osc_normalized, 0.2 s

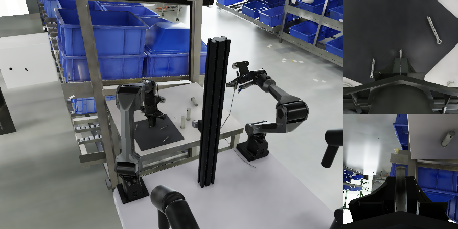R 237 -328 189, 79 -13 -60, 13 99 -4, 13. L 317 96 15, 3 -6 -100, 84 55 -1, 1. Camera -811 448 870, 77 -31 -56, -38 -93 0

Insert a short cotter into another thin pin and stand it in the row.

[0.000, 0.000, 0.000, 0.000, 0.000, 0.000, 1.00, 0.001, 0.002, -0.002, 0.000, 0.000, 0.000, 0.99]
